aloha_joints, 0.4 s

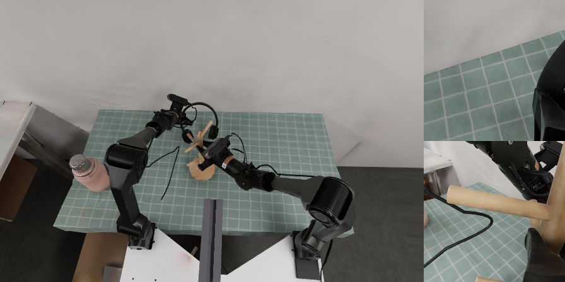R joints 58 94 -49 15 -29 -11, 282 93 266, 62 74 -28, 77 -64 0, 20. L joints -13 109 -70 5 13 4, 490 201 154, 65 -12 -75, -31 -94 -12, 10. Camera -130 31 1024, 50 3 -87, 6 -100 0
[-0.224, 1.901, -1.226, 0.089, 0.232, 0.077, 0.10, 1.013, 1.640, -0.853, 0.267, -0.499, -0.192, 0.20]

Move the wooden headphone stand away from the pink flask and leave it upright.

[-0.224, 1.901, -1.226, 0.089, 0.232, 0.077, 0.00, 0.980, 1.583, -0.776, 0.307, -0.526, -0.215, 0.00]
